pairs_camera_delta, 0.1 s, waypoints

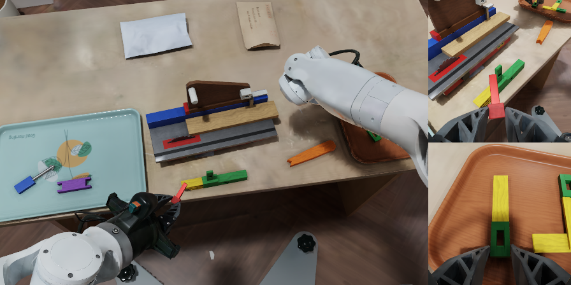R 316 -96 943, 57 9 82, 43 82 -39, 19. L -79 113 713, 48 -25 84, 78 56 -28, 14. Camera 824, 0 -43 -90

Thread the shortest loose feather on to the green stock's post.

R: position x=+0 y=+0 z=+0 rotation rx=-0.4 ry=+0.0 rz=+0.2 grip=+9 | L: position x=+1 y=+0 z=+0 rotation rx=+0.0 ry=-0.4 rz=-0.1 grip=-14
